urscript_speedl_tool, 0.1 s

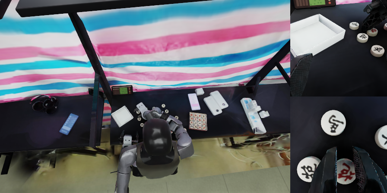R -44 1057 419, -32 86 40, 80 1 60, 16. L -115 992 270, 7 29 95, 100 3 -9, 82. Camera 1071, -2 88 47, 100 2 0

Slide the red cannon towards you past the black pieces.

speedl(in_tool([-0.029, -0.001, -0.018, -0.02, 0.02, -0.01]), a=5) # right
rq_move(207) # right
speedl(in_tool([0.000, 0.000, 0.000, 0.00, 0.00, 0.00]), a=5) # left
rq_move(0) # left
